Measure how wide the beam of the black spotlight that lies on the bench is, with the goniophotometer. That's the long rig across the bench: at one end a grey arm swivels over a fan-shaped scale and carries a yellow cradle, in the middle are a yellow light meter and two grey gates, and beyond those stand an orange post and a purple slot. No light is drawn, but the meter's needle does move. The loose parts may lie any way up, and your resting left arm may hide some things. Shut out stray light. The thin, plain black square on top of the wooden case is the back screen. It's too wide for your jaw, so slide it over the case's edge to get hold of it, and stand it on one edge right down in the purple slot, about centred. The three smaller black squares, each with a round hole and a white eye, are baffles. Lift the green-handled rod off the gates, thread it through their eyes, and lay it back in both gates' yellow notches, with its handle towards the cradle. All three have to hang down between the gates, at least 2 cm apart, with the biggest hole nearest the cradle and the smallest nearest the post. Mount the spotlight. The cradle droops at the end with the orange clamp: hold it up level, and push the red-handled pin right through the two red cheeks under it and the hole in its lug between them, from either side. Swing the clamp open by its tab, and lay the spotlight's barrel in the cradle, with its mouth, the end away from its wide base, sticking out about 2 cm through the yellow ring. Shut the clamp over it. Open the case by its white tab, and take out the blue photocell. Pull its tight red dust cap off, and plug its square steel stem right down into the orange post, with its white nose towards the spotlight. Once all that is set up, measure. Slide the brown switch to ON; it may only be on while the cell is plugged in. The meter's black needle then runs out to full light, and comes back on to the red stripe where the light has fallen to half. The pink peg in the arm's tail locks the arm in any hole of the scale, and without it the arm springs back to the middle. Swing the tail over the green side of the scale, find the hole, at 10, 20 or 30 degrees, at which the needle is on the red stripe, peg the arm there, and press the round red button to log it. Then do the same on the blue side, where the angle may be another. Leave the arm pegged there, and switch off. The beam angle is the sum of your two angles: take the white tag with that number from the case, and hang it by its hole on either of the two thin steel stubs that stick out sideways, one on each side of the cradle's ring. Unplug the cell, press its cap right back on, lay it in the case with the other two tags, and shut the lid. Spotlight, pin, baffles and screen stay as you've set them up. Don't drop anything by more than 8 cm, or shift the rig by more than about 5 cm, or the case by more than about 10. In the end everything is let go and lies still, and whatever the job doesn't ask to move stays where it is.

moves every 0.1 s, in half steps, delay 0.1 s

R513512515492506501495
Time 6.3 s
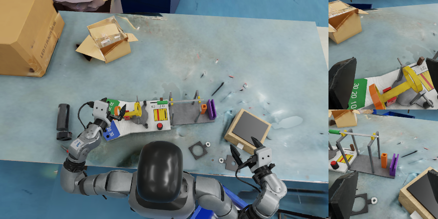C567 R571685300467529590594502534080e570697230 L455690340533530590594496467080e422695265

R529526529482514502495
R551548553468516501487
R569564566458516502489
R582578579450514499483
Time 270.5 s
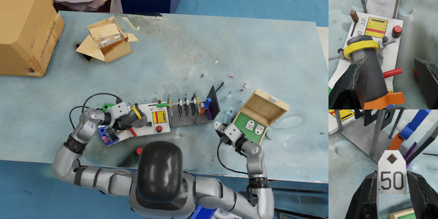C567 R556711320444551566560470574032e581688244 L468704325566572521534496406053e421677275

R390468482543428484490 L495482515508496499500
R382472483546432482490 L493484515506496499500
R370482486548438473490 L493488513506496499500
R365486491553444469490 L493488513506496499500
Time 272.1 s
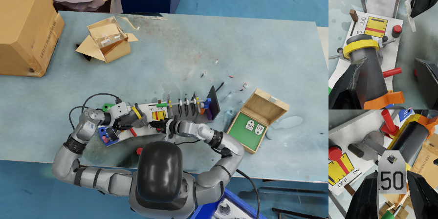C567 R489713322430566527430430486031e564691294 L468704325566572521534496406053e421677275

R480510506522464480490 L493486513506496499500
R484504506517472486490 L493486513506496499500
R492498505509484493490 L493486515506496499500
R496494502506492497490 L493486515506496499500
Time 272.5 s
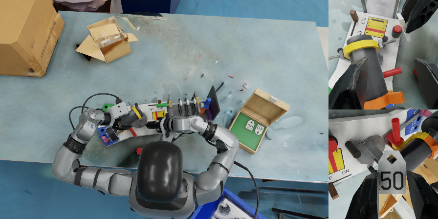C567 R487716323433571521427440468031e560688298 L469704325566572521534496406053e421677275

R496490502 L493486515506496499500
R494486503 L493488513506494499500
R494486505 L493486513506494499500
R494486505 L493484515508496499500
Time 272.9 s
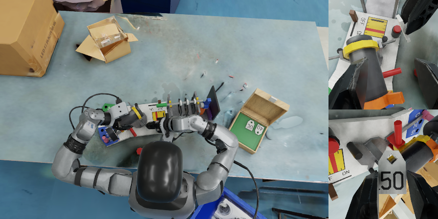C567 R487716323433571521427440467031e560687299 L468704325566572521534496406053e421677275

R496486504 L493484515508496499500
R496486502 L493484515506496501500
R496486502504498504490 L495486513506496499500
R496486504504498504490 L493488513506496499500
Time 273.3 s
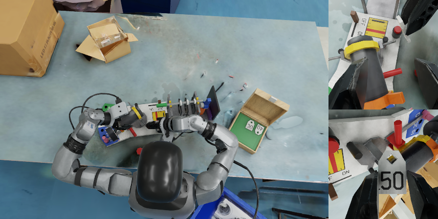C567 R487716323433571521427440467031e560687299 L469703325566572521534497406053e421677275

R496486502 L493490511504494500500
R496488502 L495482515508496499500
R496488504 L495484515508496499500
R496486504 L493484515506496499500
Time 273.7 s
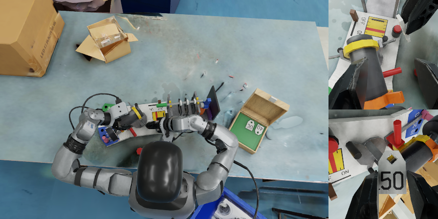C567 R487716323433571521427440467031e560687299 L468704325566572521534496406053e421676275

R496488502 L493486515506496499500
R496488502 L493486513506496499500
R496488504 L493488513506496499500
R496488502 L493486513506496499500
